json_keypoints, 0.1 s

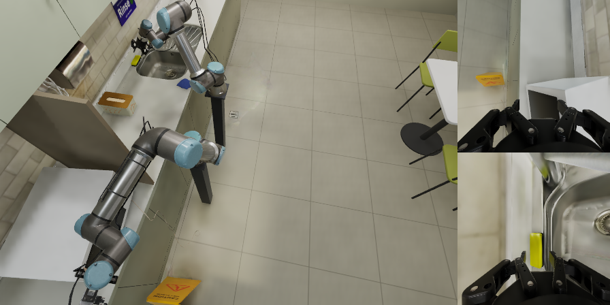R 714 -497 82, 53 1 -85, -85 -1 -53, 58. L 169 1041 261, 46 11 -88, 89 0 46, 88. Camera -353 928 1293, 10 -47 -87, -98 -21 0
{"right": {"points": [650.8, -498.3, 183.7, 747.5, -496.8, 102.7, 681.1, -497.7, 61.2]}, "left": {"points": [114.1, 1028.4, 367.0, 217.0, 1041.5, 286.2, 121.8, 1041.4, 236.4]}}

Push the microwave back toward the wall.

{"right": {"points": [650.8, -498.2, 183.6, 747.5, -496.9, 102.5, 681.2, -497.7, 61.1]}, "left": {"points": [116.1, 1025.3, 380.9, 224.7, 1036.5, 307.6, 133.2, 1037.6, 251.1]}}
